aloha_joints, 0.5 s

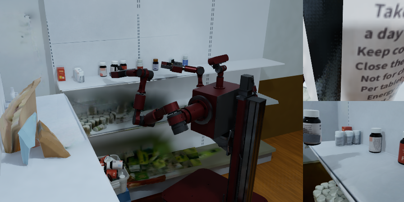R joints 157 -106 -89 -105 30 78 -11, 565 -36 126, 72 67 15, 68 -73 1, 92. L joints -147 -103 116 -112 21 96 -17, 717 301 88, 98 0 -20, 0 -100 -3, 59. Torso joints 386. Base. Camera -920 1466 605, 69 -64 -34, -68 -73 0
[-2.557, -1.789, 2.030, -1.958, 0.361, 1.684, -0.301, 0.64, 2.736, -1.846, -1.558, -1.826, 0.523, 1.358, -0.189, 1.00, 0.386, 0.000, 0.000, 0.000]

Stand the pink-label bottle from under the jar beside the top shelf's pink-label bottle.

[-2.641, -1.786, 1.928, -1.494, 0.176, 1.241, -0.306, 0.21, 2.736, -1.846, -1.558, -1.826, 0.523, 1.358, -0.189, 1.00, 0.386, 0.000, 0.000, 0.000]
